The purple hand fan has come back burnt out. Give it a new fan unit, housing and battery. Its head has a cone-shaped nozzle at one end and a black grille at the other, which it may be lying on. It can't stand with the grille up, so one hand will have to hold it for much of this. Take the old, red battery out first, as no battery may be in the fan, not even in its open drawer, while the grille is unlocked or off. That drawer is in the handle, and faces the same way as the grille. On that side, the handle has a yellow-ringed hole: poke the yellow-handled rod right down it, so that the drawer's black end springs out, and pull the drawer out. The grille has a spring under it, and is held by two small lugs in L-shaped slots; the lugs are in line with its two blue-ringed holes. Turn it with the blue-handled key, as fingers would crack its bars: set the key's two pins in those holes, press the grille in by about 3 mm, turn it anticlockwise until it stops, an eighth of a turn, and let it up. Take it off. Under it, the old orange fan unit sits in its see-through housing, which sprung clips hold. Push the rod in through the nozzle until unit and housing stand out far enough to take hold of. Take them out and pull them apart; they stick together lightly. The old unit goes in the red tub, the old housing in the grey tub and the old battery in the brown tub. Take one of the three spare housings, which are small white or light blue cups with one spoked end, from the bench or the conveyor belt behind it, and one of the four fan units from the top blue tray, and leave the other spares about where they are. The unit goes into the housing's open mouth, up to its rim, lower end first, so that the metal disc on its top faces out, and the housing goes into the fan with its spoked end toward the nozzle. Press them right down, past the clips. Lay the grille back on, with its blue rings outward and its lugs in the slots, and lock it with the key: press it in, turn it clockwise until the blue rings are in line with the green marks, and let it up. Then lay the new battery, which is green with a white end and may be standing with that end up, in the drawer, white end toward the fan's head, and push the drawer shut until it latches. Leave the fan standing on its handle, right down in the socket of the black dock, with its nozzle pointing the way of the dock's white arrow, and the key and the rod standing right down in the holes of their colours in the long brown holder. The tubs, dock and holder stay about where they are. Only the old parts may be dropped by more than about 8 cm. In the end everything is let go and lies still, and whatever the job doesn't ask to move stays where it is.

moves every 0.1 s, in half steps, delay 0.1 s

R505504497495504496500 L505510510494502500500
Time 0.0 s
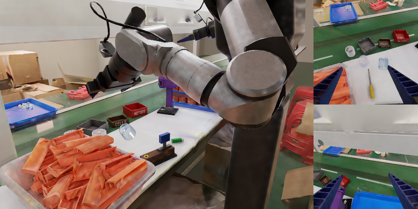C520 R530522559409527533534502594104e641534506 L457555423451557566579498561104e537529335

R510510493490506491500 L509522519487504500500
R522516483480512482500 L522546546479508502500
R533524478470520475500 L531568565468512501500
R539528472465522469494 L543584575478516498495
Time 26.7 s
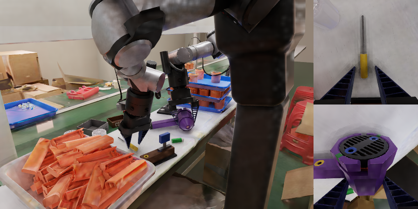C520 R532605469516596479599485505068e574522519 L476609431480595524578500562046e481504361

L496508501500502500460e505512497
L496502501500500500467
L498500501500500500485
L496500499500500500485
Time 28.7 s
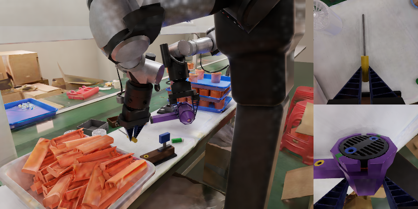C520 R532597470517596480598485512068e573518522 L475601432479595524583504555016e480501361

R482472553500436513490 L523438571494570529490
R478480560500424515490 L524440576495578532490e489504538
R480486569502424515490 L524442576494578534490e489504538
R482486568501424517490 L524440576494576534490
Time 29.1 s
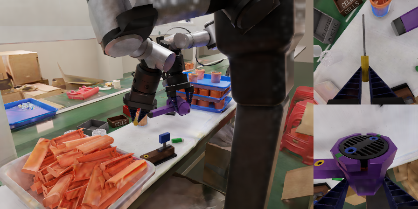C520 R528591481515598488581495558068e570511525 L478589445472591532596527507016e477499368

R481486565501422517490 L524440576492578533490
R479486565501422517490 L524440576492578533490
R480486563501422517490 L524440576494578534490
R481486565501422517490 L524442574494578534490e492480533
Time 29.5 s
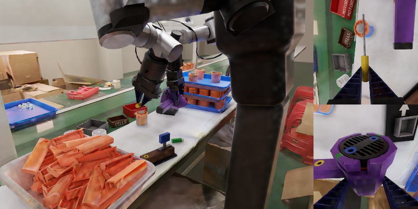C520 R525589495508600494535502594068e571506528 L482577459472586542575547454016e475495377

R480484563502422515490 L525444572495576532490e493480531
R480484563501422517490 L527446572495572530490
R481486559501428517490e531492522 L531466559496548522490
R484488556502436513490e532496518 L537488546499526512490
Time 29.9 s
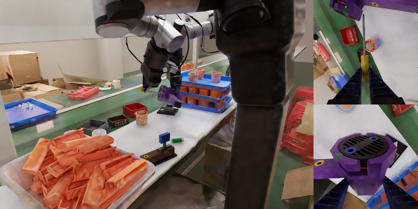C520 R521586508498600497477503597068e576501533 L487567473478582552531557423016e473491383

R489492532500456508490 L535504529498514506490
R491494522500474506490 L526508518
R495496511499490504490 L514504508
R497498503 L505500504
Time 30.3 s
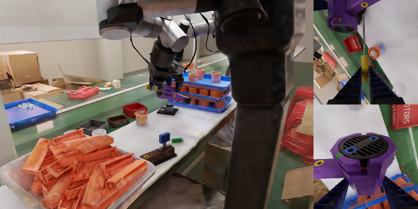C520 R519585515493600496450500586068e580500535 L493567478479582553521556420016e473492390

hold
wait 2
L509504505
L516510509501498502490
L520512510
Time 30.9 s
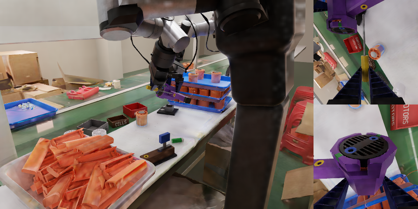C520 R519585515493600496450500586068e580500535 L494568479478582553521557421016e474493392

L519512506
L513508506
L513508506
L514508508
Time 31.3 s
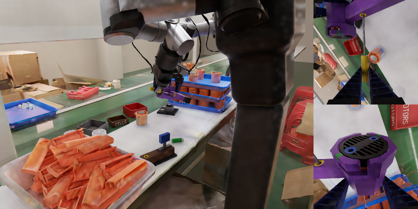C520 R519585515493600496450500587068e580500535 L497570480478582553521557421016e475496396

L518508509
L512506508
L508502502
L504500501
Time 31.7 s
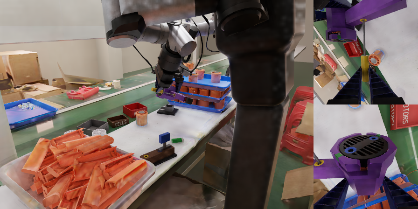C520 R519585515493600496450500587068e580500535 L499571482477582553521557421016e475498398

L504502501
L504500501
L504500501
L504500501
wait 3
L493496494
L482492489
L464486475499496498490
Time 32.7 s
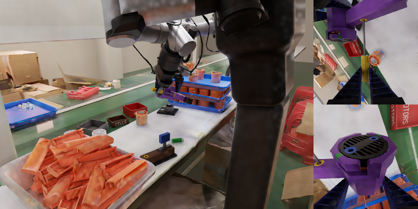C520 R519585515493600496450500587068e580500535 L498570481478582553521557421016e475497397

L449482467
L455502462497482489490
L471526462494470477490
L494560463492454464490
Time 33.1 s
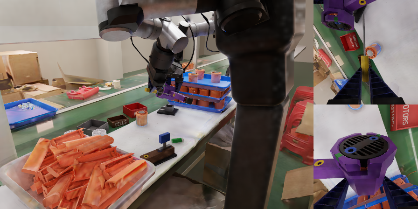C520 R518585514492600495450500586068e580500535 L492570475480584550532554422016e474494389

L504582464489442457490
L519596464487440452490e517568492
L518596466487438452490e520570487
L518596466489438453490
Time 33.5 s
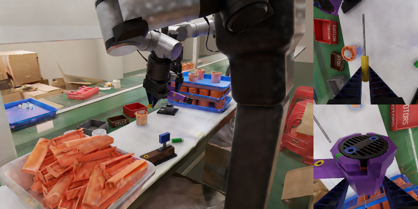C520 R518585514493600495450500586068e580500535 L496589467494593536579527445016e476504387

L516594467488442455490
L508584473491458468490
L501574482494470479490
L499556489497484489490
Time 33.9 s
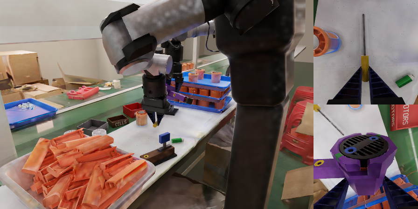C520 R518585514493600495450500586068e580500535 L499604463506595531595504470016e480513385

L496540493497494497490
L495520494498500501525
L495510494499502502525e507512496
L493504496499502502521e504508493
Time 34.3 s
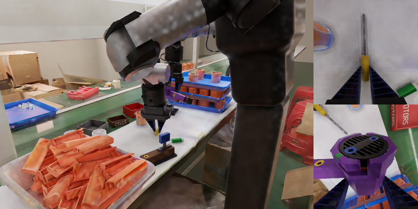C520 R518585514493600495450500586068e580500535 L499611463508595530597500475027e482517385

L495502496499500502505
L494500498
L495500496
L497500497
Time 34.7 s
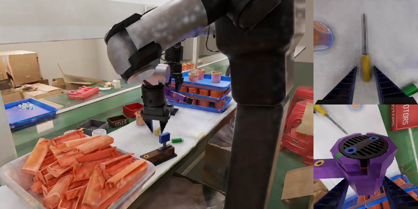C520 R518585514493600495450500586068e581500535 L499611462508595530597500475040e482518384

L497500497
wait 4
R493500502500500506490 L499484496
R484500504499500510490 L496470491
R464500508497500524490 L498442501503490490500
R446502513496500536490 L500424515504478478500
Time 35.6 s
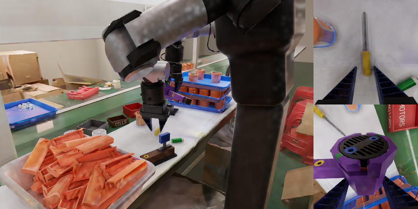C520 R516585516486599495450497587068e583501536 L498607461508595530597499475040e481516383

R439502518493502544490 L499412546510460465500
R433502516494502548490 L501410567513446454500
R432502518494502548490 L496416570513444454506
R433504514492502548490 L494426563512448458506e506510493
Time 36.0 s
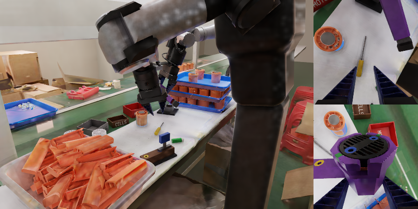C520 R501585520452587492455483588068e593505538 L499587472525587543595469507042e479512380

R437502517493502544490 L496450543508464471500e508514494
R444502519495502540490 L500470527504478480500
R459500513496502528490e519538485 L503488511501490490500
R474502505497502518490e510530486 L501496504
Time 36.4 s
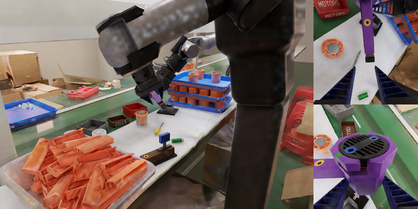C520 R490586524431572491462475589068e599511537 L499580478529581551587456522045e480513379

R484496499499502510490
R494496498
R495496496
R495494494
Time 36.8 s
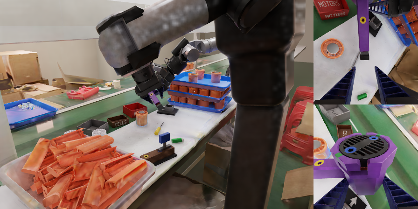C520 R488586525428568491464473589068e600514535 L499580478529581551587455522045e480513379

R495494494
R495494494
R497496497
R497498497
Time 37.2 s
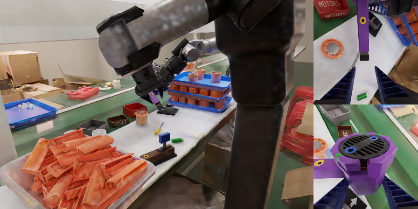C520 R488586524427568491464473589068e600514535 L499580478529581551586455523045e480513379

hold
hold
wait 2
L502514507
L506526514
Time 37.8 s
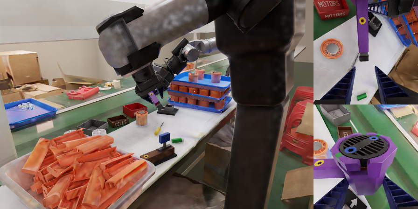C520 R488586524427568491464473589068e600514535 L499580479529580552586454523045e480514380

L510536517
L510540517501500502500
L508536515
L507530510
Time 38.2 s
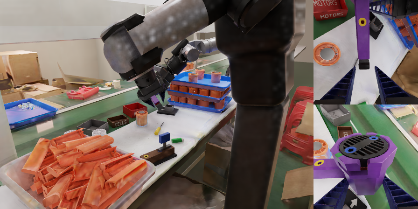C520 R488586524427568491464473589068e600514535 L501586482528580552586454523045e482517383

L505520510
L504518507
L501510504499502502460
L498506499499502502460
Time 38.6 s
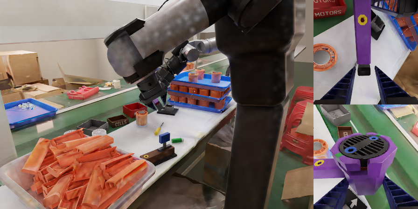C520 R488586524427568491464473589068e600514535 L502590484529580552586454523039e483519385

L498502499499502502468
L501500498499502502475
L501500498499502502475
L501502498500502500475
L505504489
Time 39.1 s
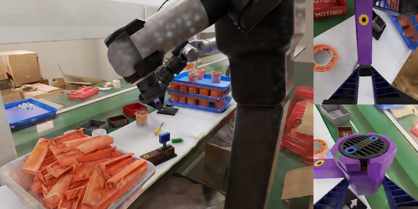C520 R488586524427568491464473589068e600514535 L502591485528581552586455523026e483519386

L508506481
L513510468
L517512461
L519514458
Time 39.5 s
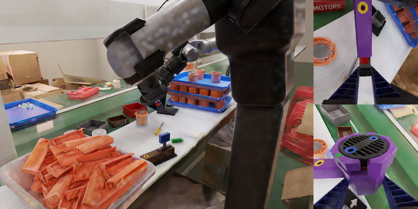C520 R488586524427568491464473589068e600514535 L504592480528581552586455523026e483519382

L519514458
L516510465
L513508470e510508472
L507504483500500500514e509508482
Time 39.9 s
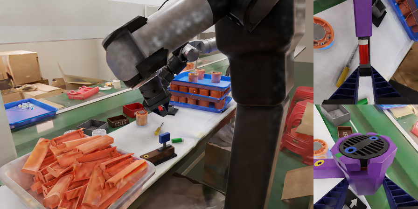C520 R488586524427568491464473589068e600514535 L507594473528581552586455523026e484520375

L504502495500500500513
L501502498500500500511
hold
hold
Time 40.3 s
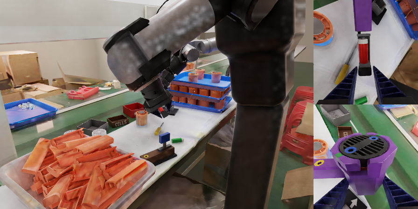C520 R488586524427568491464473589068e600514535 L508595472528581552586455523037e485520373

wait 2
L494488498
L488476497
L482468503
L480466511
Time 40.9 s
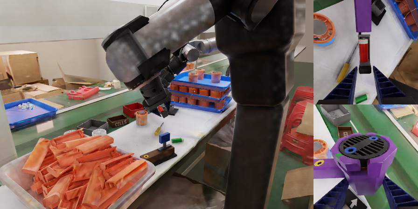C520 R488586524427568491464473589068e600514535 L506592471529581552586455523037e485519373

L479472521
L478478527
L484484525
L488488519
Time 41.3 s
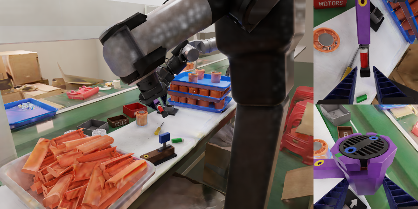C520 R488586524427568491464473589068e600514535 L503587475528581552586455523037e483517376

L495496509
L497498503
hold
hold
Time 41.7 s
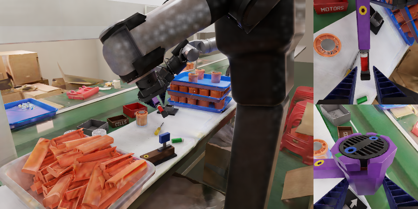C520 R488586524427568491464473589068e600514535 L502586477528580552586455523037e482517378

L500510506
L502520515
L508526515
L509526513
L506518508499500502463
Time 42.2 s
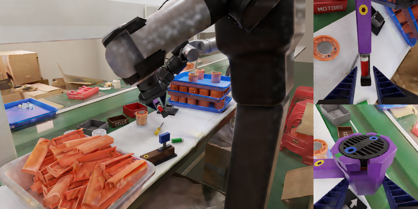C520 R488586524427568491464473589068e600514535 L502589479528580552586455523037e483519380

L501510502499500502463
L500504500498500499476
L502502501498498499484
L502502499500498500484
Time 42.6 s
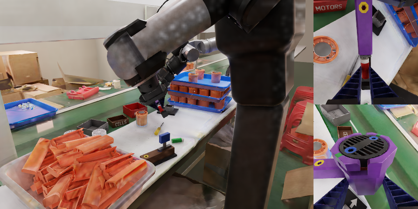C520 R488586524427568491464473589068e600514535 L503591480528581552587456523018e484520382

L502502499500500500484
hold
hold
hold
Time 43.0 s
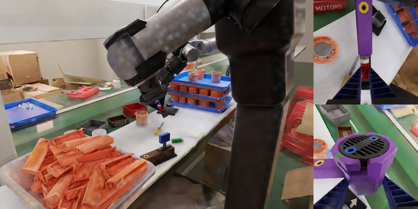C520 R488586524427568491464473589068e600514535 L503591480528581552587456523017e484520381

hold
L495490494
L493480490
L477462485499498502490
R503500505 L463448485501494502490
R501500504 L434462506501484511490
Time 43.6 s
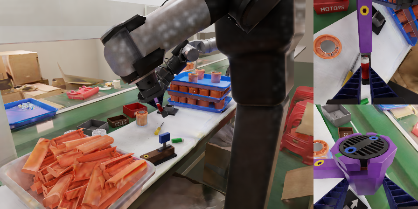C520 R488585524427568491464473589068e600514535 L500586477527581552587456524017e482517380

L415480527499476516490
L398498543500470523490
L386508554500464527490
L387520552498460520490
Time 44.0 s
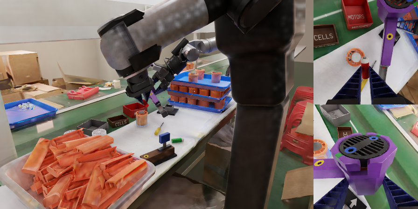C520 R488585524427568491464473589068e600514535 L482584483506584554586468540017e481515382

L390530547497458516490
L392550533496452507490e523536563
L402564523496448499490e532536570
L422574511495456494490
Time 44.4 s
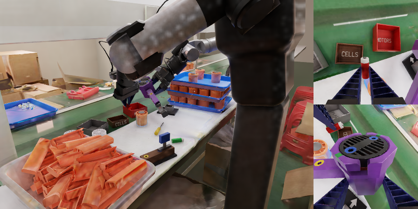C520 R488585524427568491464473589068e600514535 L460592491482585549572477566017e484519394

L441576508497468495490
L467558505501482498490
L486542498500494500490
L496522501500500500520
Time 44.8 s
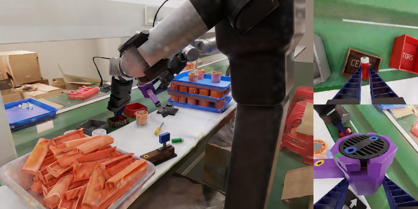C520 R488585524427568491464473589068e600514535 L451606493475586544558477578017e489524404

L498510499500500500520
L498500501500500500516
hold
hold
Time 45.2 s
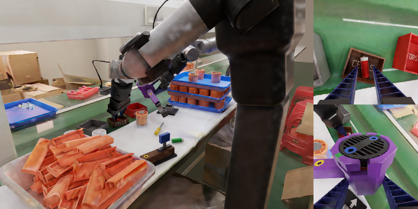C520 R488585524427568491464473589068e600514535 L450608492475587544557477579035e489524405

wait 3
L499484502
L499470502
L507448490500500500500
L517438476496502499500
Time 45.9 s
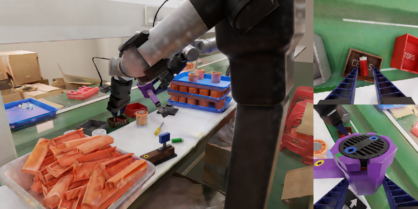C520 R488585524427568491464473589068e600514535 L451604492476587543558477578035e488523403

L541450443490508497505
L563464418487510494505
L575476401483512493507
L577476401483514493500
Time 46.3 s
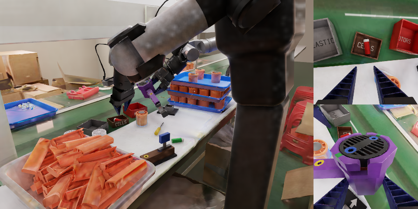C520 R488585524427568491464473589068e600514535 L460595479480591537562482577040e484520391

L578476398481514492506e500494429
L578478396481512492500e504496435
L577476400483512493506
L574476397481512494500
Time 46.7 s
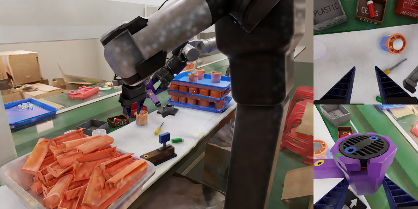C520 R488585524427568491464473589068e600514535 L475591458488596526568489572047e483517377

L576476397481514494506
L578476398481514492500
L576476397481512492506
L574476397483512495500e510478451
